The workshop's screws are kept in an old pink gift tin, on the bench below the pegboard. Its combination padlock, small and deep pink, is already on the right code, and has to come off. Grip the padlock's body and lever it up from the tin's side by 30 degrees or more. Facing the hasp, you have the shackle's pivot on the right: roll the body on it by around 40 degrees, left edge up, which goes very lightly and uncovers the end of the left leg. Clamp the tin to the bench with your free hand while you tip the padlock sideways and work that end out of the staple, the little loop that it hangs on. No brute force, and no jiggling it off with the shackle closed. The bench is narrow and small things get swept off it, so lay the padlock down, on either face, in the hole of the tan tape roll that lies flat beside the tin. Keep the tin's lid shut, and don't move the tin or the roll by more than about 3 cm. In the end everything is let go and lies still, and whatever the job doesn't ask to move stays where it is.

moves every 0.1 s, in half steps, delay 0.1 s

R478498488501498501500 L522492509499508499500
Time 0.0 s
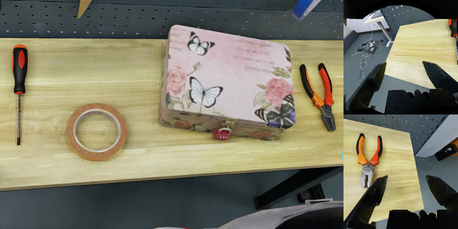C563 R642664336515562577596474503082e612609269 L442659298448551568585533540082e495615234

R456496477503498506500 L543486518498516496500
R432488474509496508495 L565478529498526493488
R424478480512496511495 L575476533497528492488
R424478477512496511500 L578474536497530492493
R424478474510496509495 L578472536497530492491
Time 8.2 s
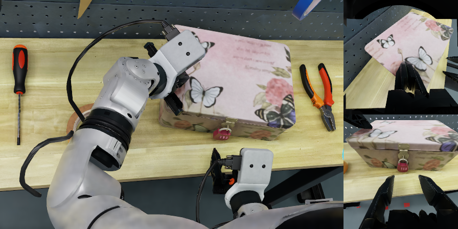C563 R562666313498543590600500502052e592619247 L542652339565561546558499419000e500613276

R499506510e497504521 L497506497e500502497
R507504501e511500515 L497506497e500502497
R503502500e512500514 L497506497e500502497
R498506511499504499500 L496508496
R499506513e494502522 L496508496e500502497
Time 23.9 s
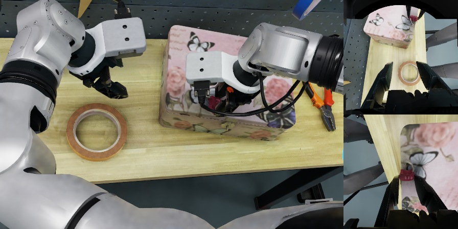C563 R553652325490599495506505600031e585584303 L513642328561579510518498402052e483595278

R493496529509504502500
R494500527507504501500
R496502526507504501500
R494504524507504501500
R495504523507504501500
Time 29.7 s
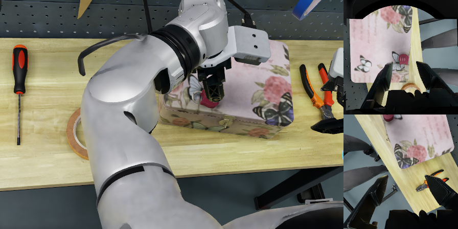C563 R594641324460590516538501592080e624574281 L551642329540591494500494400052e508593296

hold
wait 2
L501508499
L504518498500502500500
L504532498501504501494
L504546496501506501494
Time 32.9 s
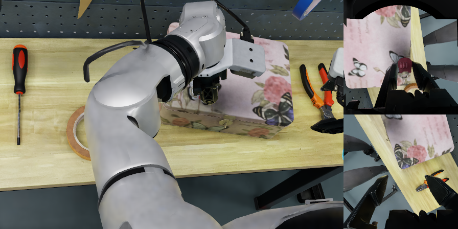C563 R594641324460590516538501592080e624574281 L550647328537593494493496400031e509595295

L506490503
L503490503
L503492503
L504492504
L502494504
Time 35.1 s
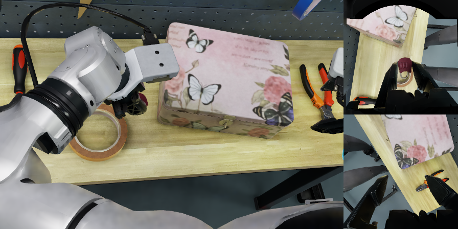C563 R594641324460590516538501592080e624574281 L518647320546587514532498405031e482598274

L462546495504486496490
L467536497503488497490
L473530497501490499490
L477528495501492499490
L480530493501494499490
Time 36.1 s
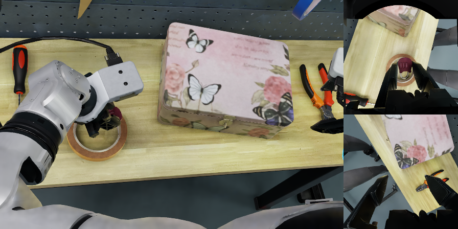C563 R594641324460590516538501592080e624574281 L510658319548585521541499409031e481602268

L487522491
L490520491499496501490
L491514492
L494510492
L495508493
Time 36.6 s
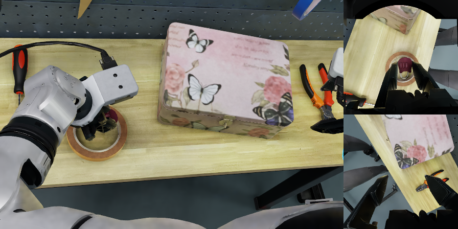C563 R594641324460590516538501592080e624574281 L509660319548585522543499410031e481602268

L497508492
L497506494
L498502496
hold
hold
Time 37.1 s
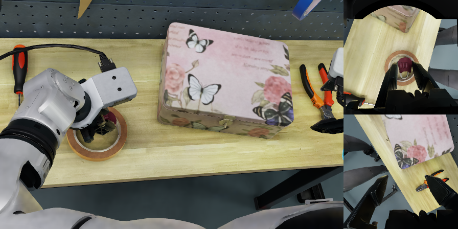C563 R594641324460590516538501592080e624574281 L509661318548585521543499410031e481603267

hold
hold
L496516499503500494490
L493532499505500488490
L494540500504500490490
L497538500
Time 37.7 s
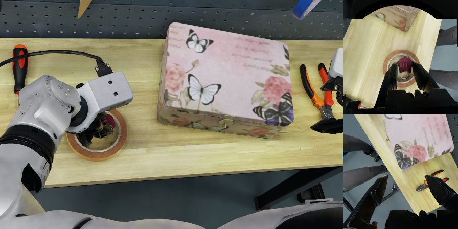C563 R594641324460590516538501592080e624574281 L508665318551583523543499410031e482604267

L499524499
L500522500
L503522500
L503520500
L500516500
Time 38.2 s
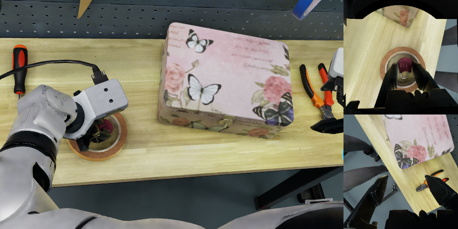C563 R594641324460590516538501592080e624574281 L508670318552582523543498410031e485607268

L499516501
L501514501
L501514501
L501514501
L503516503
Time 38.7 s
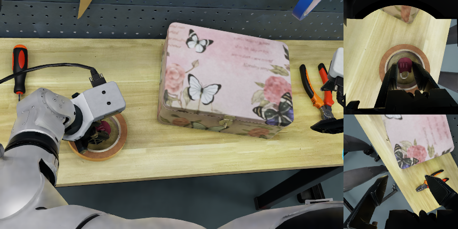C563 R594641324460590516538501592080e624574281 L508673319552582524544499410031e487608270

L501512499
L501508499
L501506496
L501506496
L503504494
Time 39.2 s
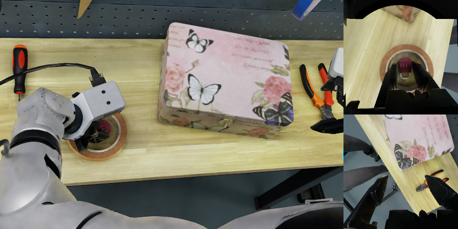C563 R594641324460590516538501592080e624574281 L508673320552582524543499410031e488608271

L503504494
L503504494
L500504494
L500504494
L500504494
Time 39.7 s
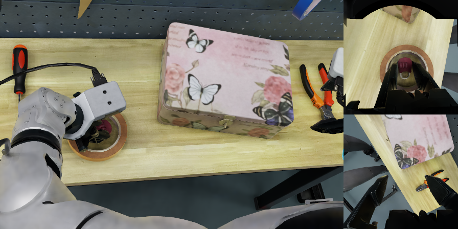C563 R594641324460590516538501592080e624574281 L508673320552582524543499410031e488608271

L498504496
L500504497
L498504496
L500504497
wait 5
L500500497500500500514
L500498497
L500496497500500500508
L499492504
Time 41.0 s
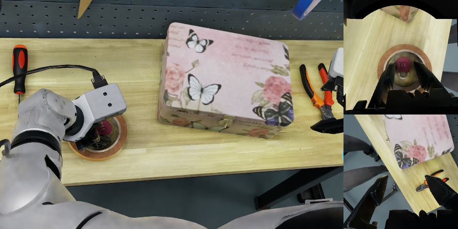C563 R594641324460590516538501592080e624574281 L508674319552582523542499409042e488608271

L497484506
L496478507
L498462509
L504448517506500497500
L504434517506500497500
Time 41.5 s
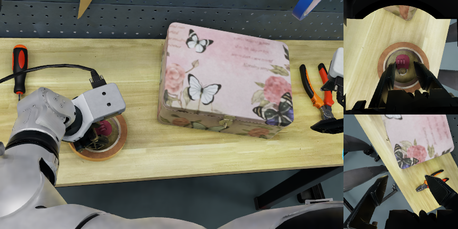C563 R594641324460590516538501592080e624574281 L507670318550584521543497410040e485606269

L506428517507500495500
L506430514507500495511
L511434512507500495511
L508444512507500495538
L505452512507500495532
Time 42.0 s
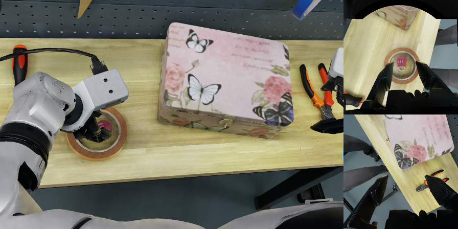C563 R594641324460590516538501592080e624574281 L507660318550584521543497410071e480602267

L504466514508500497520
L504474514507500498500
L502480515507500498500
L501482517507500498500
L501480517508500497500
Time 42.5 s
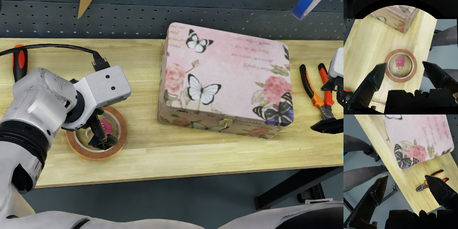C563 R594641324460590516538501592080e624574281 L508659317550584521543496410081e479601266

L501480517508500497500
L502484515507500498500
L502490510
L500494506
hold
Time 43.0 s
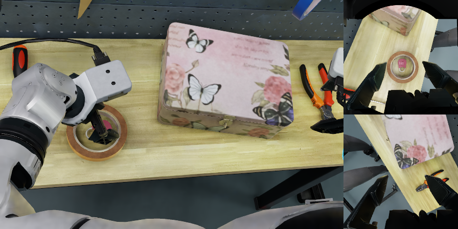C563 R594641324460590516538501592080e624574281 L508656319551583523543498410081e479601266

hold
hold
hold
hold
hold
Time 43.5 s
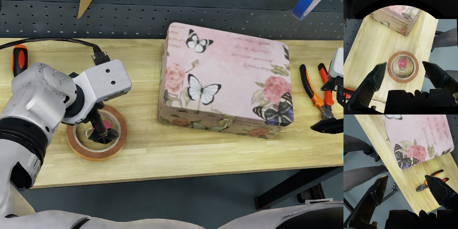C563 R594641324460590516538501592080e624574281 L508656319551583523543499410081e479601266

hold
hold
hold
hold
hold
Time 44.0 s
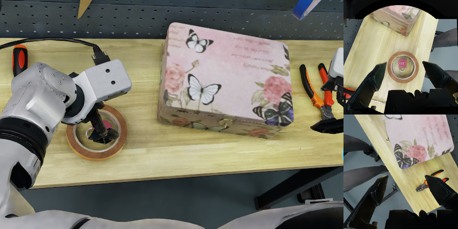C563 R594641324460590516538501592080e624574281 L508656319551583523543499410081e479601266

hold
hold
hold
hold
hold
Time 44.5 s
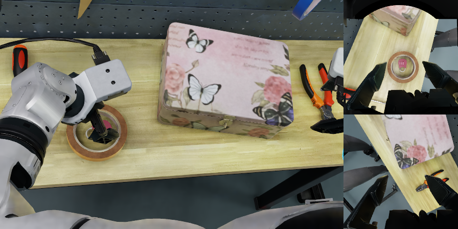C563 R594641324460590516538501592080e624574281 L508656319551583523543499410081e479601266

done
